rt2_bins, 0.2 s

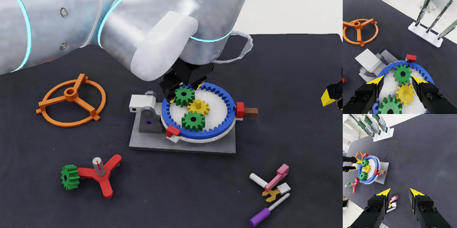R 589 -322 169, 21 41 -89, 8 -91 -40, 39. L 684 -17 127, 31 13 -94, 52 -85 6, 59. Camera 128 17 686, 66 0 -75, -4 -100 -3

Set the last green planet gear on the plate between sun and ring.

0 128 128 128 128 128 128 134 118 143 129 115 127 140 79
